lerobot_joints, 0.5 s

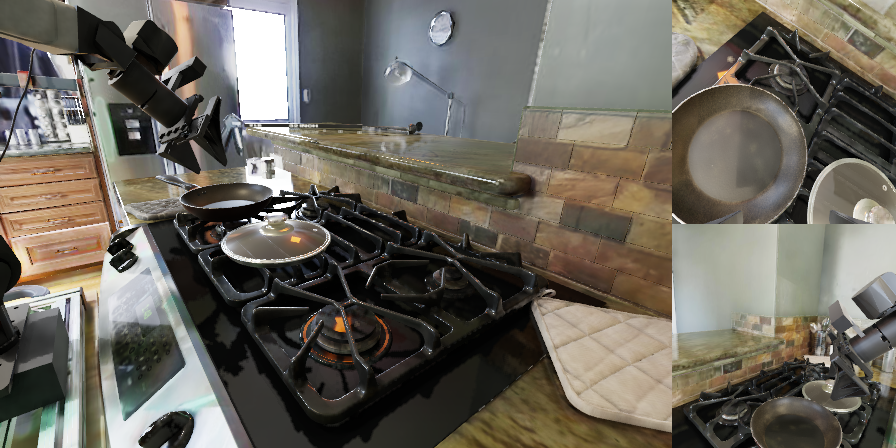R joints 30 78 67 -33 13 -12, 335 136 179, 72 15 -68, 46 -84 30, 74. Camera 167 -536 307, 53 77 -36, 82 -57 1
{"j1.pos": 29.7, "j2.pos": 78.3, "j3.pos": 66.8, "j4.pos": -32.6, "j5.pos": 13.1, "j6.pos": -11.9, "grip.pos": 100}

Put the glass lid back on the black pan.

{"j1.pos": 15.1, "j2.pos": 77.6, "j3.pos": 65.8, "j4.pos": -34.8, "j5.pos": 5.7, "j6.pos": -6.3, "grip.pos": 100}
